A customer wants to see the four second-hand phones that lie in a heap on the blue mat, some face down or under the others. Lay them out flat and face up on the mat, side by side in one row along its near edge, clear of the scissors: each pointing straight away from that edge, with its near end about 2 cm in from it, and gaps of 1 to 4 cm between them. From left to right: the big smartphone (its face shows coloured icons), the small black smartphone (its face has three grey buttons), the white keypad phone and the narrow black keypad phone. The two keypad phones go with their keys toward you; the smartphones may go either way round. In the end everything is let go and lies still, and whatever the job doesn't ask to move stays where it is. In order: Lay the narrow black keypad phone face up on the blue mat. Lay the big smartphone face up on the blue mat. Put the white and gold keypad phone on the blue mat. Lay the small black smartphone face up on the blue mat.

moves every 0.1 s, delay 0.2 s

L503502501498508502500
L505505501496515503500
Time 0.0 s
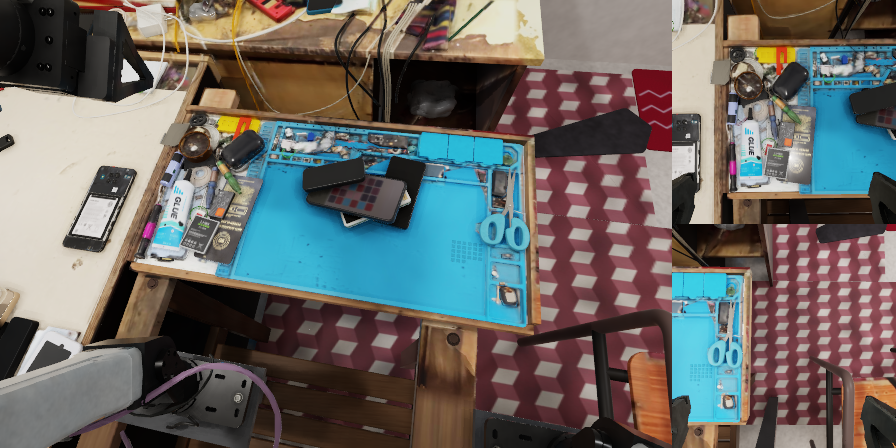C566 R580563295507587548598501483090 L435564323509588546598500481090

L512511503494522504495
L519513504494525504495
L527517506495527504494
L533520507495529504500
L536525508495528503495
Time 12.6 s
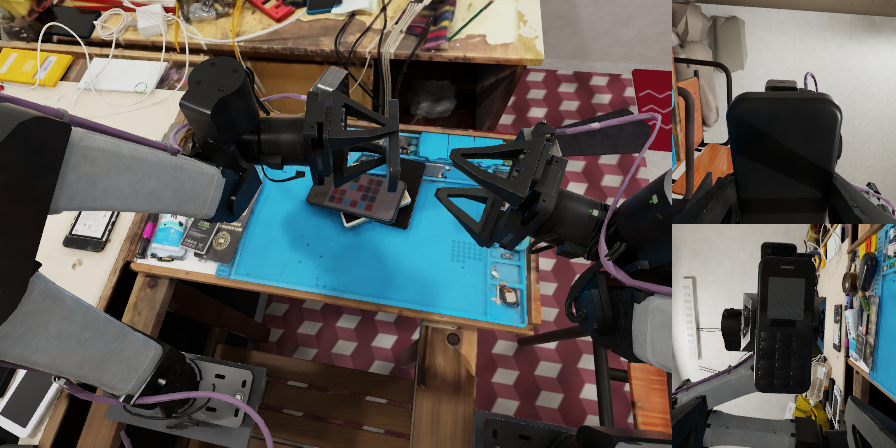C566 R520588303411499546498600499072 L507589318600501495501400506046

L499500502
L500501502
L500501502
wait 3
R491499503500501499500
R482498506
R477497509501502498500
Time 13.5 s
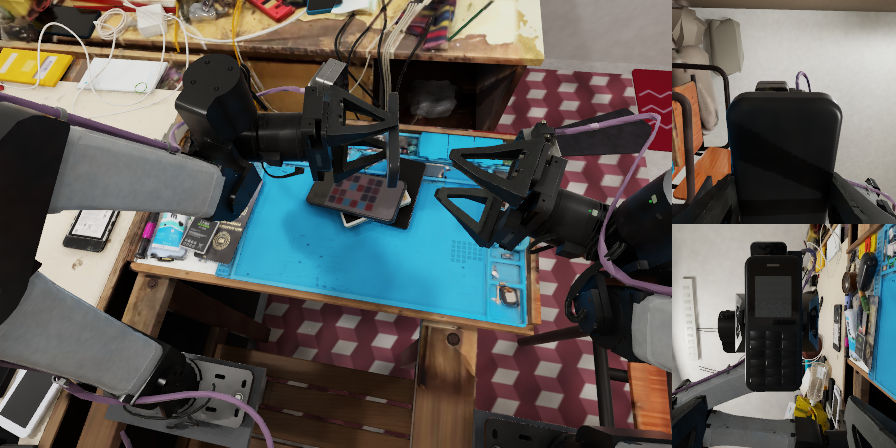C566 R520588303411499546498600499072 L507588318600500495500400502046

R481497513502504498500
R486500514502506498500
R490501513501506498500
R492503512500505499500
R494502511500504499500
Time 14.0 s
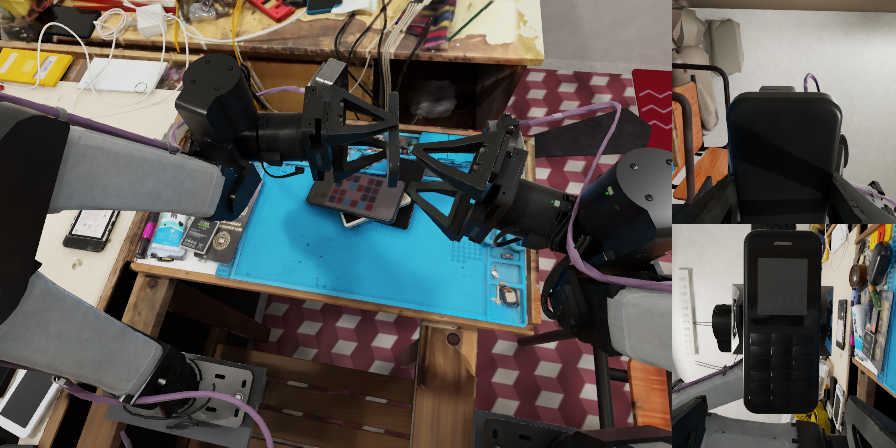C566 R510586304410499544499600500072 L507588318600500495500400503046

R495502510500504499500
R495501509501503499500
R495500508501503499500
R496501508501503499500
R498501506501503499500
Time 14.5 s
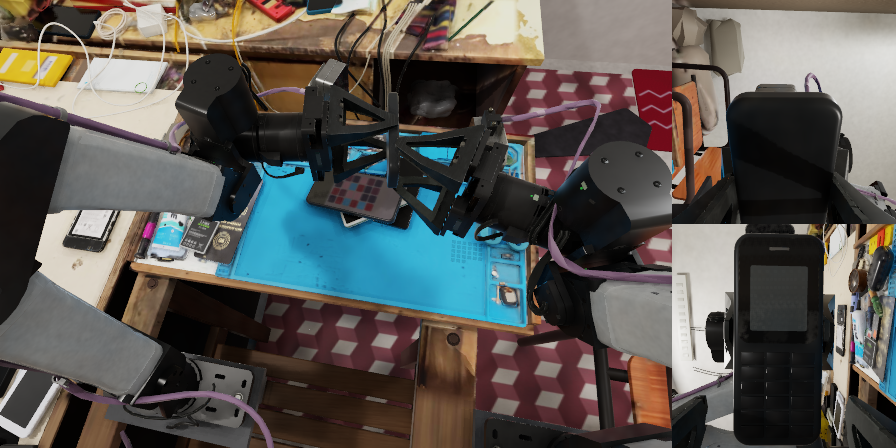C566 R507587307411500546500600500072 L507588318600500495500400503046

R500501505
R501500504
R502500504
R501500503
R501500503
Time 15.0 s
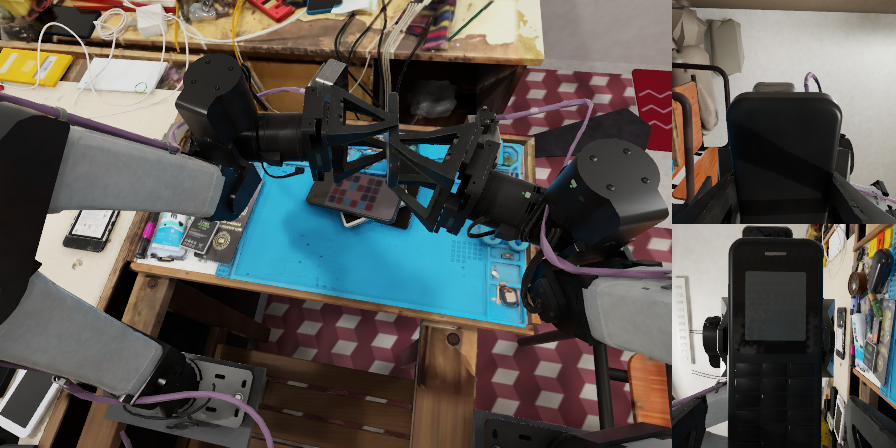C566 R506587308411500547500600499072 L507588318600500495500400503046

R501501502
R501501502
hold
hold
hold
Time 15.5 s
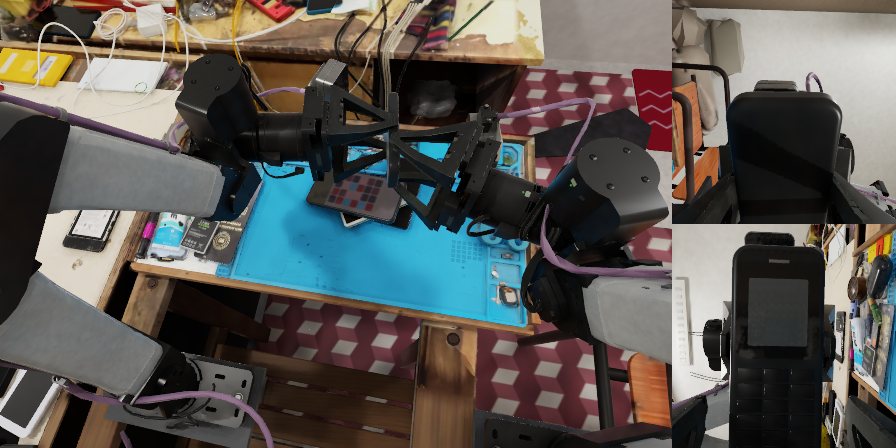C566 R506587308412500548501600501072 L507588318600500495500400503046

hold
R500500500500500500461
R500500500500500500461
R500500500500500500479
R500500500500500500488
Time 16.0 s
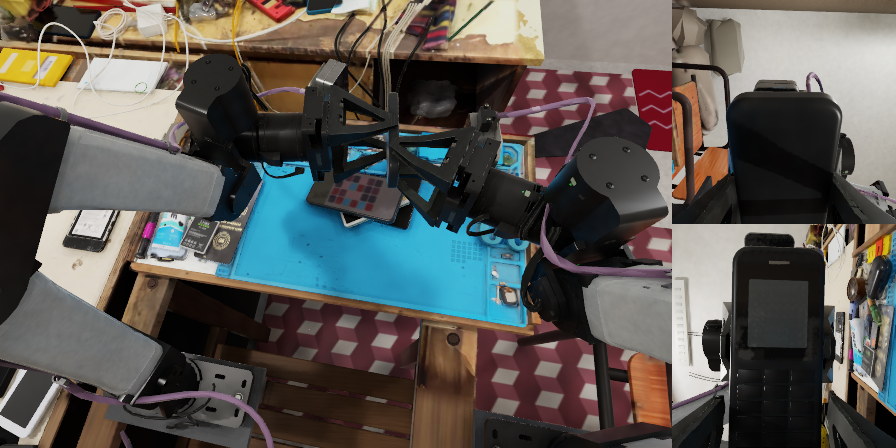C566 R506587309412501548501600500049 L507588318600500495500400503046

R500500500500500500488
R500500500500500500488
L500500499500500500527
L500500499500500500527
L500500499500500500520
R500498499
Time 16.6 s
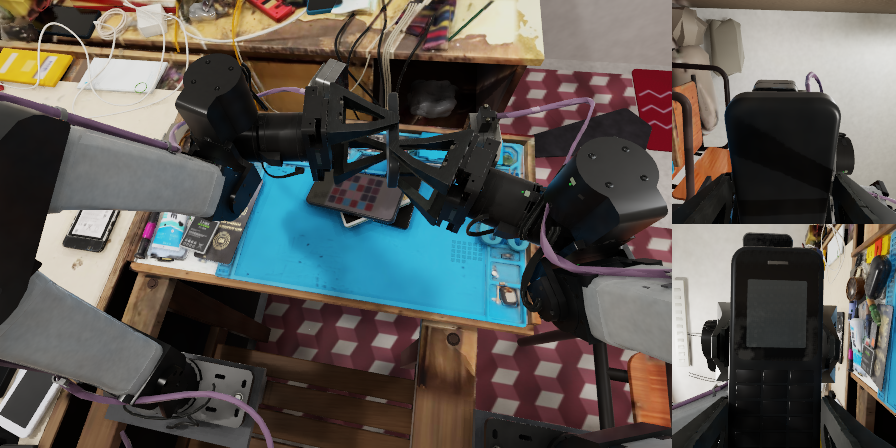C566 R506588309412501548501600500045 L507588318600500495500400503061

R500497500
R500498499
R506499497498503497490 L489500500499499501500
R511501493495506494490 L478500501498498501500
R515505489492510488490 L473501501492494503500
R516512486490512484490 L475500497487491505500
R518528484485512480490 L480500495482490507505
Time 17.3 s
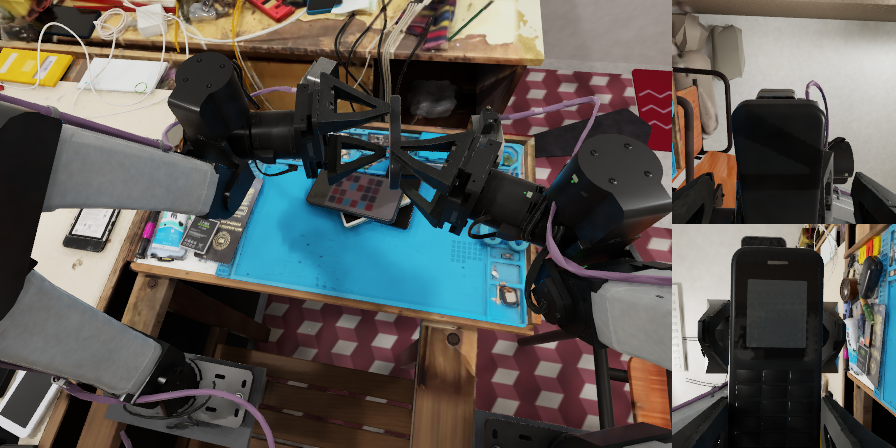C566 R507587308414504550504600498045 L503588321600500499500400505071

R519541484482512477490 L481502499479487508505
R519546483481510474490 L479509504477485509505
R518543481484509473490 L477514506475484510500
R518538481487506472490 L476516507474484511500
R519537479489505472490 L476513508475484512500
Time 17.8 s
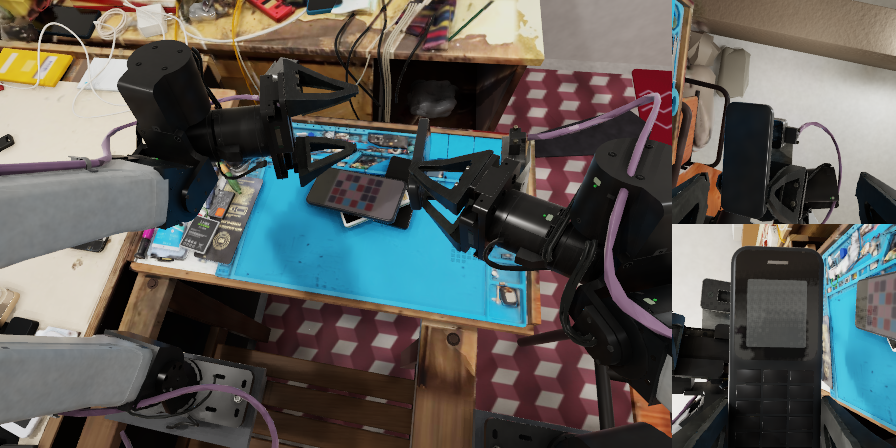C566 R513592303426530560526595484045 L495585322599508514505403522077

R519537480490503471490 L476509509476485512506
R519535480491502471490 L476507509477485513506
R518533481492501471490 L476509507477486513506
R519530483493500471490 L476510506476486514500
R518528484494499471490 L476510504476486514505
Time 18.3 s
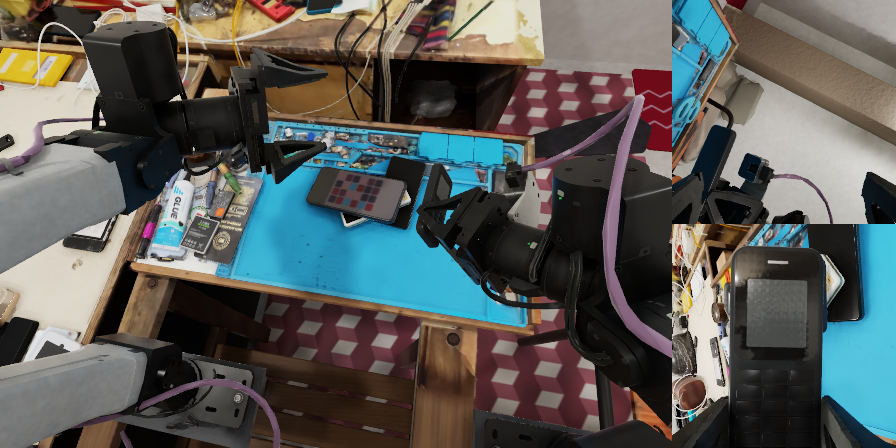C566 R518605296444560557555578471045 L485586327592527530510413548084

R518528486495498471490 L476509503476486515500
R518529487495497471490 L478511502476487515500
R518529488495497471490 L478512501476487516500
R517526491496496472490 L480515500475487516500
R516524493497496472490 L480516498474487517500
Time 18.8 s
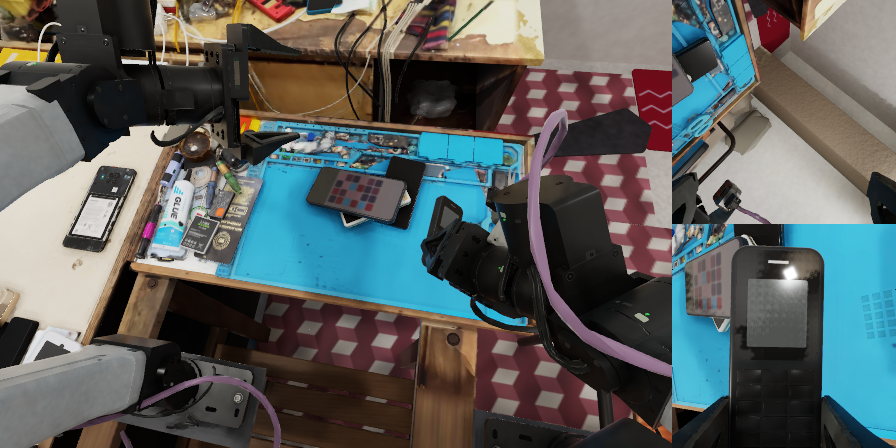C566 R522617289465580549579553470045 L477585332579548537512428569088

R515522494497495472490 L482515497474487517500
R514521495498494472490 L484514495474488517500
R514519497498494472490 L487514491473488518500
R513518498498494473490 L491514487473489518500
R512511499499496479490 L494513485479492513500
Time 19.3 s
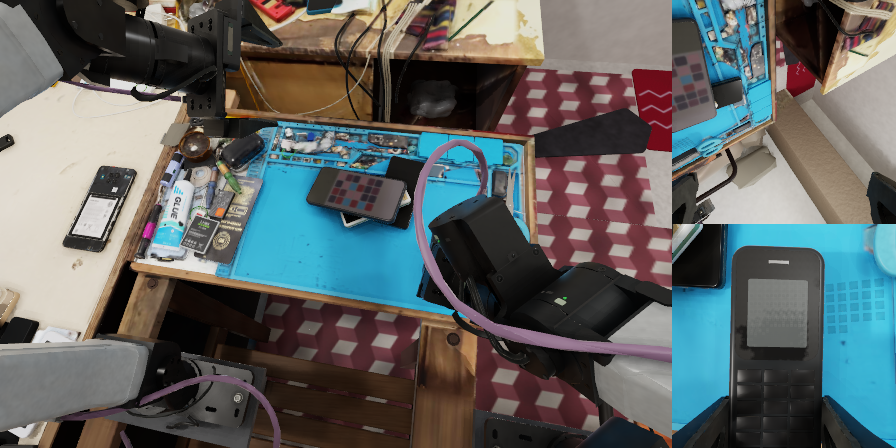C566 R524627286489590542595522477045 L470586337562570535512448585088

R512509500500499486490 L494513483484494509500
R511508499501501491490 L495512483488497505500
R510509499500501493490 L498508487491498503500
R508511498500501495490 L501506490494500502500
R508511497500501495490 L502504491495500501500
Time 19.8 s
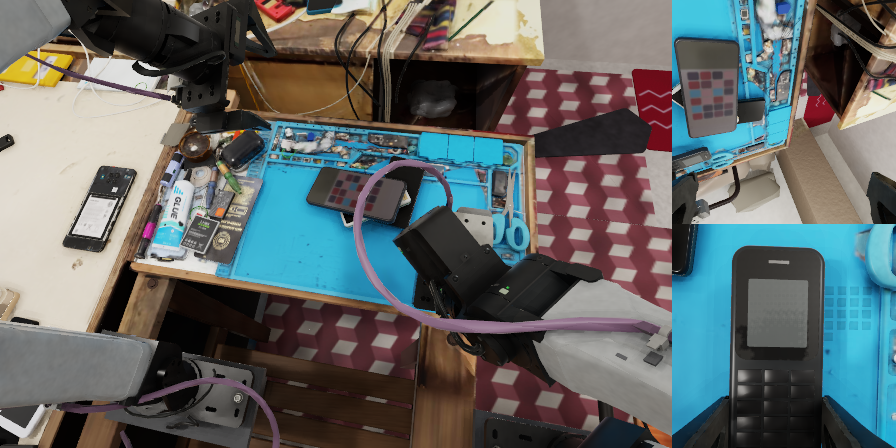C566 R526632286503591541598504483045 L468588336550583527510464593088

R508512496499501496490 L502503493496500500500
R509514494499501496490 L501502495497500500500
R509513494499501496490 L501501498
R509510494499501496490
R508507495499501496490
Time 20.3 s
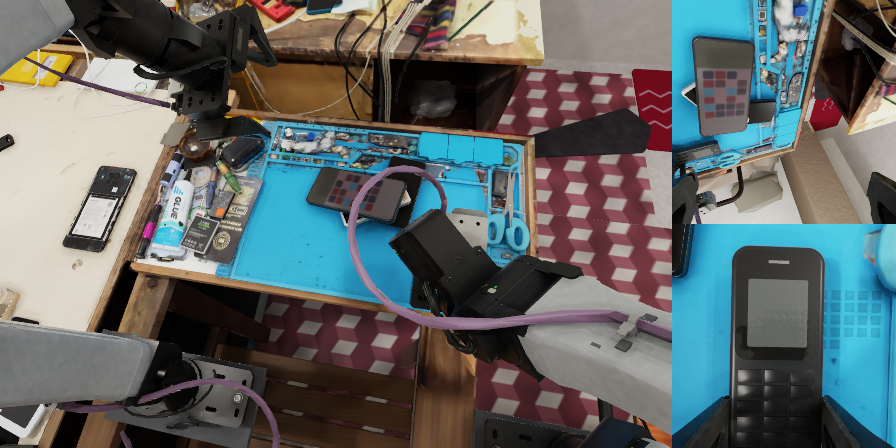C566 R525634287504591541599503483045 L468589334548584523510468594088

R508505494499501497490
R509505493498501496490
R509506493498501496490
R509506493498501496490
R509505493498501496490
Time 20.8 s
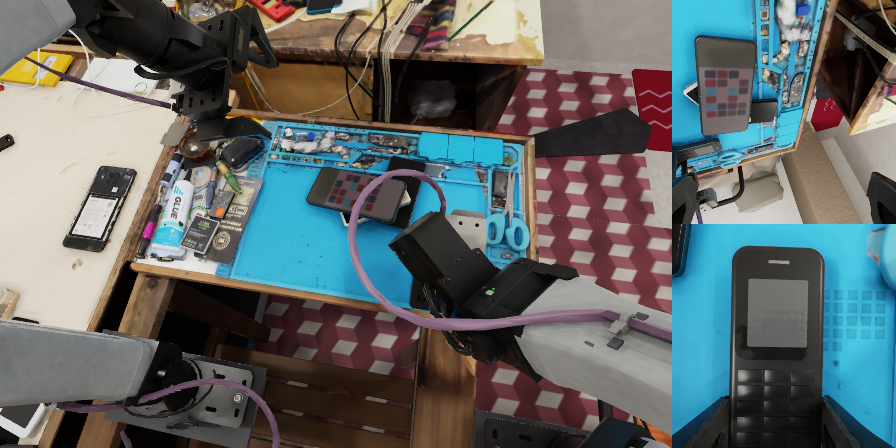C566 R525635287504591542599503484045 L469589333548585523510469594088

R507504494498501497490
R504502496
R503501498
R501501498
hold
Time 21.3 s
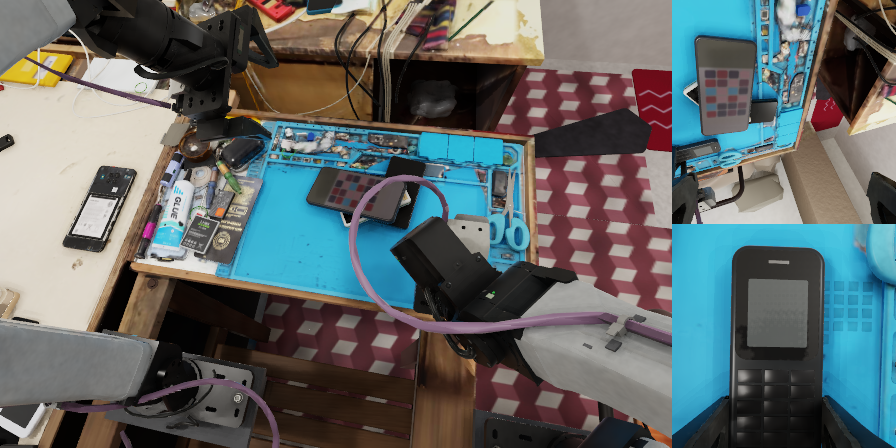C566 R527636286507591541599500483045 L469589333548585523510469594089

hold
hold
hold
hold
R500500501500501501524
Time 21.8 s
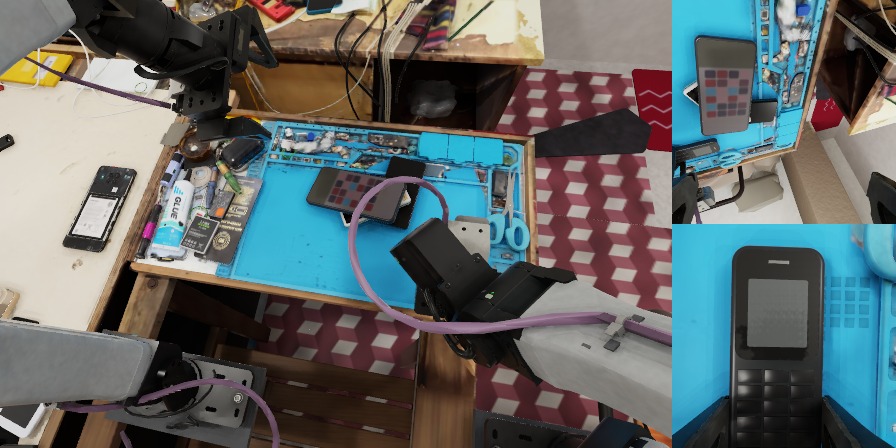C566 R528637285508591540599499483045 L469589333548585523510469594089

R500500501500500501524
R500500501500500500517
hold
hold
hold
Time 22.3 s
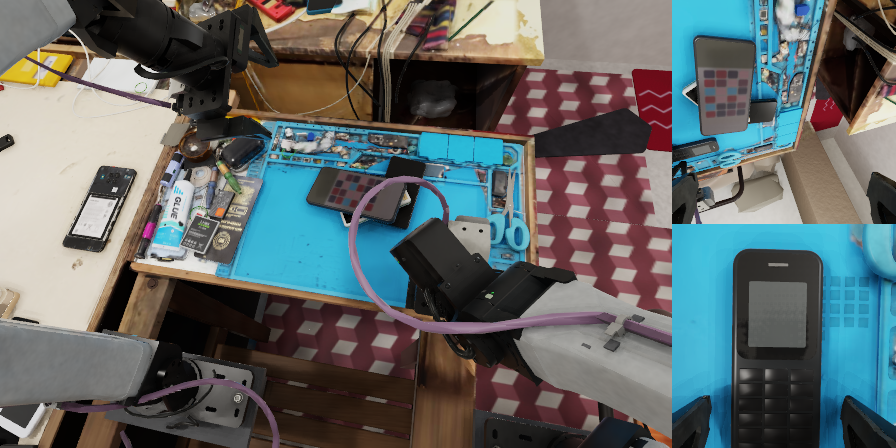C566 R528637285508591540599499483068 L469589334548584523510468594089

R500485501 L506505496496504505500
R501470501499498499500 L511511494493507509500
R509459507497497497500 L517519490491508512500
R516455513497495496500 L517528485490507514500
R525460511494494494500 L515531482490506514500
R521475502492493494500 L508523487493503512500
R521477501492492495500 L507524490493502511500
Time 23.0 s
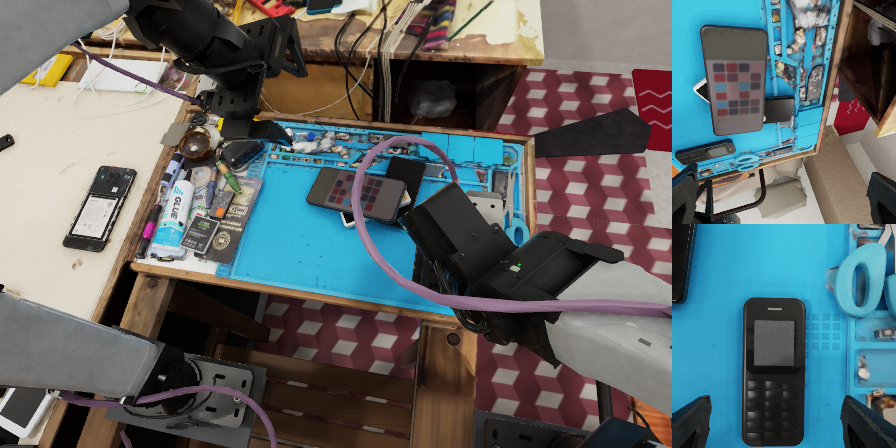C566 R530625290510591541598498482068 L477593332543589513522476594089

R523475505492491496500 L508525490494502511500
R528470511493492497500 L513531489493503512500
R519473510496492498500 L509526490494502510500
R518475509496491498500 L506528493494502511500
R521477509494491498500 L504529495494502511500
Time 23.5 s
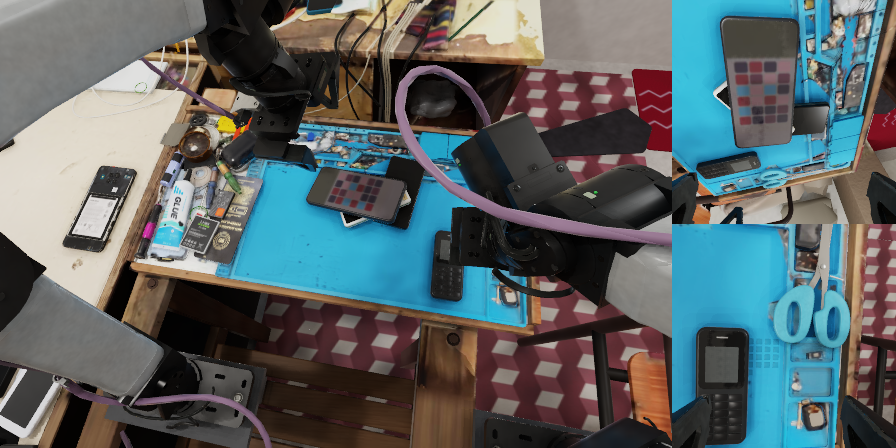C566 R541616295515593534598490485068 L485602327534594502532486594089

R527472514494492498500 L507534494494503513500
R520478512495493499500 L504529494494502511500
R519481510495491498500 L498517496496501508500
R521482509493491498500 L493506499499499505500
R527477514494492498500 L491502500500498504500
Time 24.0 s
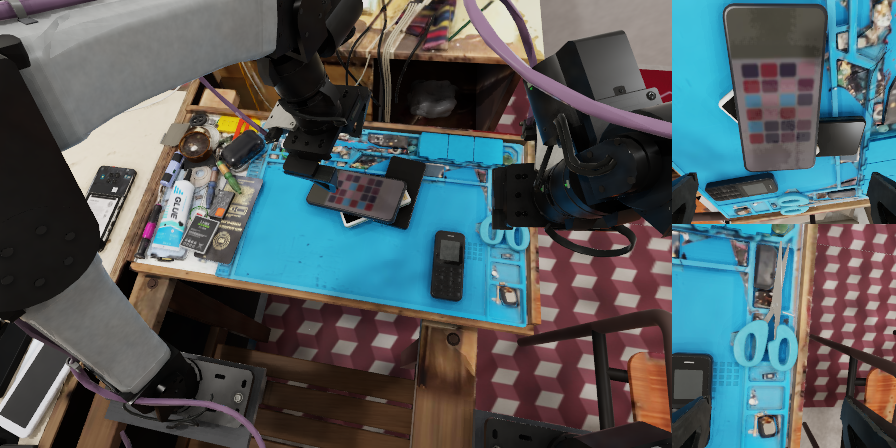C566 R551606301517593532598486490068 L490613325525597494539496592089

R520480512496493499500 L491503499499498504500
R519481511495492499500 L491502498499498504500
R520482511494491499500 L491502498499498504500
R525479515494492498500 L492502498499499503500
R520482512495493499500 L493502497498499503500
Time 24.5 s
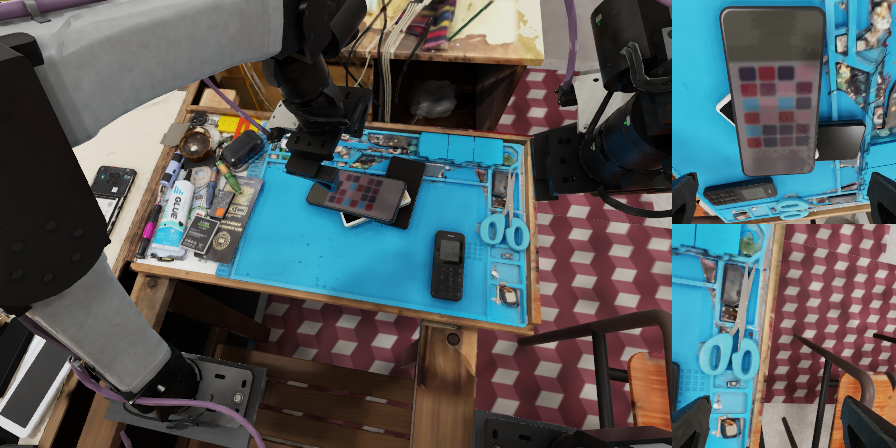C566 R562599307520594528598481495068 L490613325523597495538496592089

R515485508494492498500 L495502496
R512489505494492498500 L497501496
R511490505494493498500 L499501498
R510491504495494498500
R509491503496495499500
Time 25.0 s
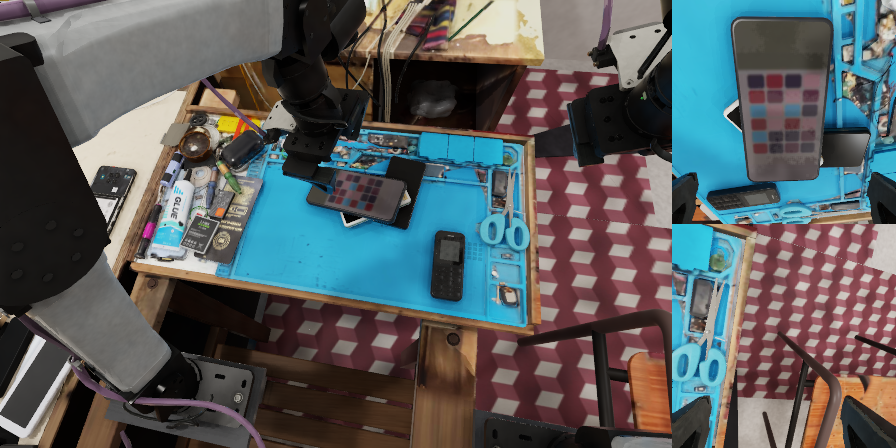C566 R570593313522594525597477501068 L489614325521598494538498592089

R508492502496495499500
R508493501497496499500
R507493502497496499500
R507494502497497499500
R506494502497497499500
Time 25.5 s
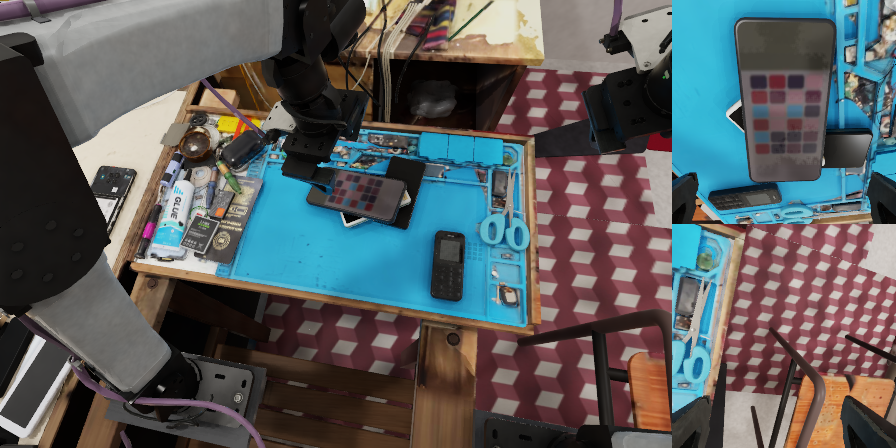C566 R574591315523595522597475507068 L489614324520598494538498592089

R504496501498498499500
R502497499
R501497499
R500497499
R500497500
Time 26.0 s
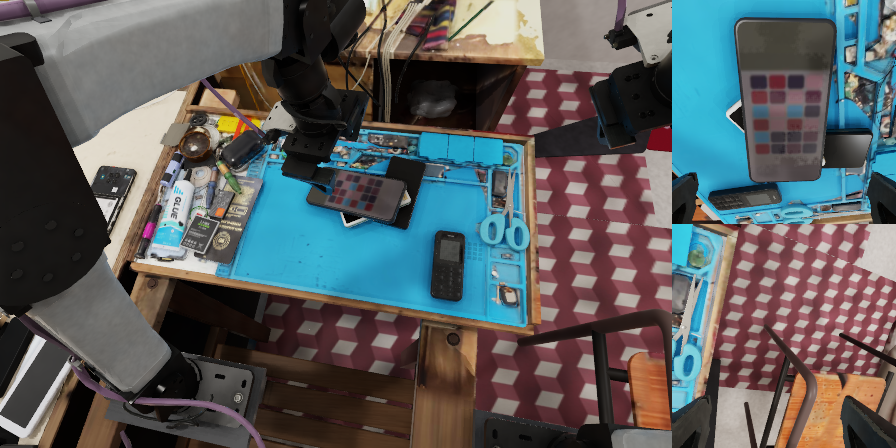C566 R575590316525595521596473509068 L489614324520598493538498592089

R500498500
hold
hold
hold
hold
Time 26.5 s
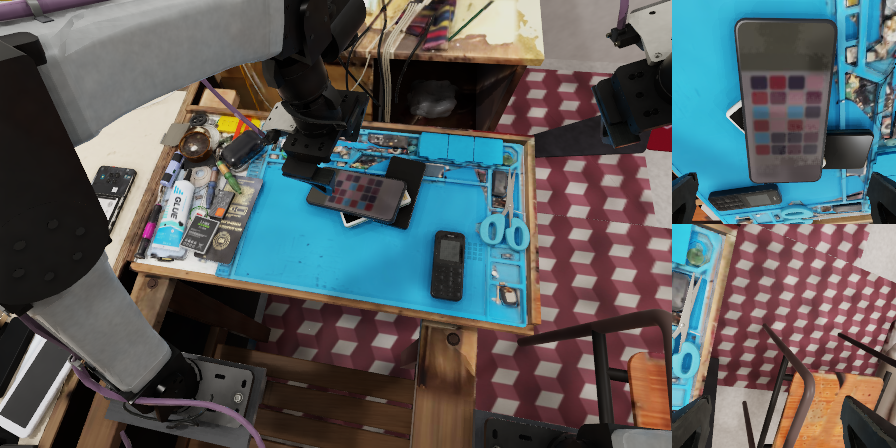C566 R576589315525595520596473509068 L489614324520598493538499593089

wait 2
L503510500
L505521500499500499500
L507530499
L506533497
L506529497
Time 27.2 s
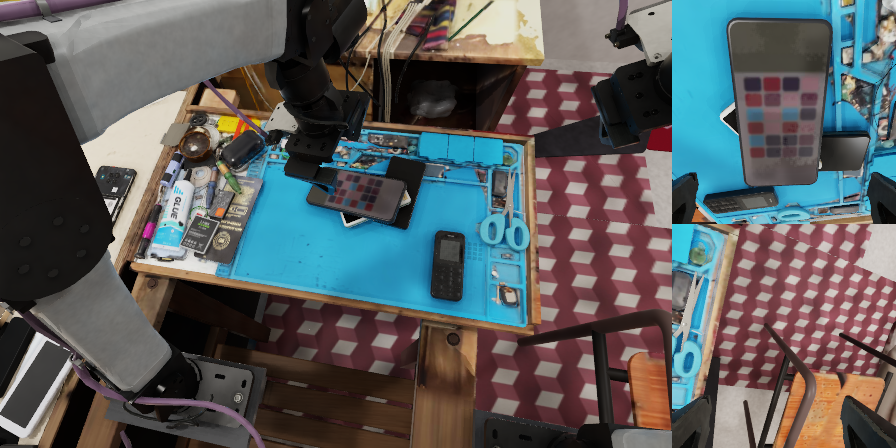C566 R575589315524595520596474510068 L489616325520598494537498593089

L508521498
L508517498
L506513497
L504512496
L504512495
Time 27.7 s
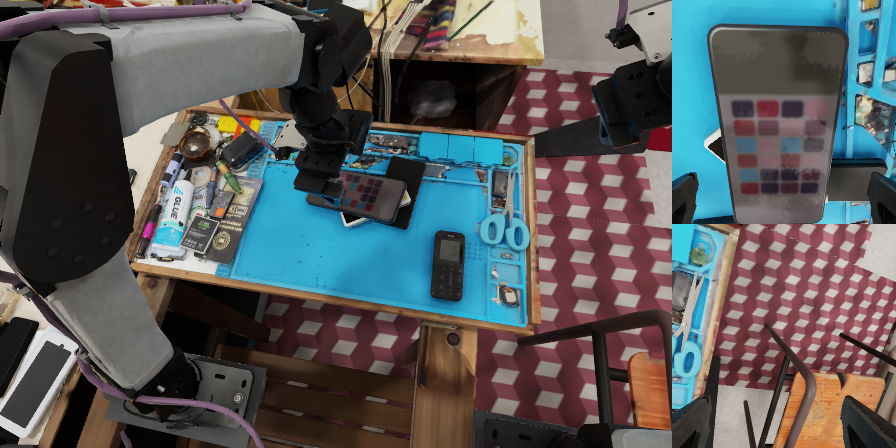C566 R575589315524595520596474510068 L491625325520598493537499593089

L504513495
L503515494
L503515493
L502512493
L502508494
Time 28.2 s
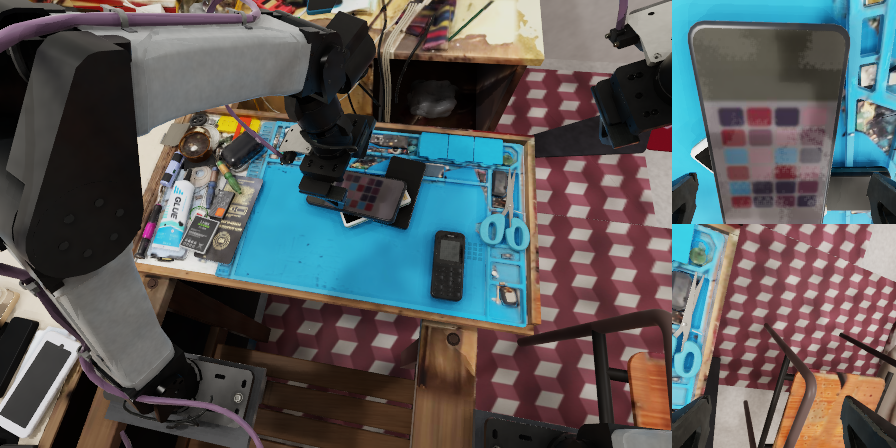C566 R575589315524595520596474510068 L492628326521598494537498593089

L502505495
L501505494
L501505494
L501505494
L501504494
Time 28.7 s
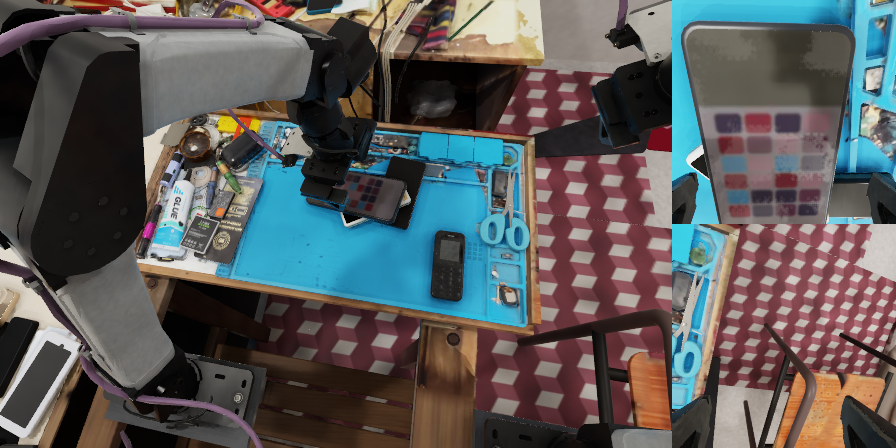C566 R575589315524595520596474510068 L492629326521598494537498593089

L501503496
L500501498
hold
hold
hold
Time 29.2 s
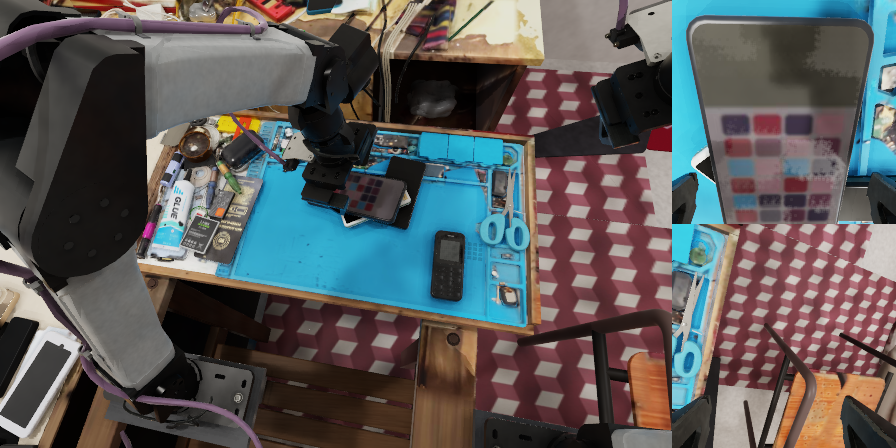C566 R575589315524595520596474510068 L492630324521598493537499593089

L500503500
L501506499
L502508499
L502509499499500500500
L503508500
L503505500
L502503500
hold
